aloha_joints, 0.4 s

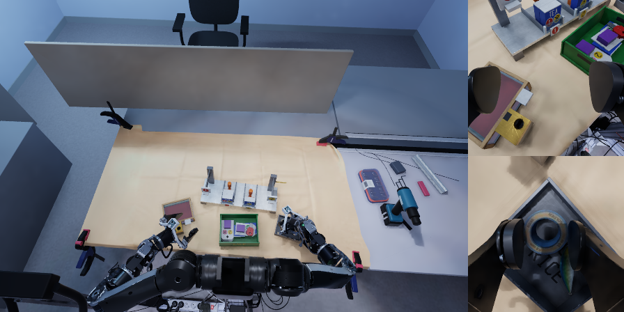R joints 16 54 -44 92 52 4 -38, 305 -233 28, 43 28 -86, 53 -85 -1, 42. L joints 50 -65 -13 117 -43 -17 -5, 233 206 163, 70 -63 -34, -66 -75 -1, 89. Camera -143 1 1255, 55 2 -83, 5 -100 1
[0.867, -1.139, -0.232, 2.047, -0.758, -0.305, -0.095, 1.00, 0.272, 0.937, -0.773, 1.602, 0.906, 0.077, -0.670, 0.46]

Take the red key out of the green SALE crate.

[0.867, -1.139, -0.232, 2.047, -0.758, -0.305, -0.095, 1.00, 0.266, 0.954, -0.761, 1.629, 0.917, 0.069, -0.684, 0.60]
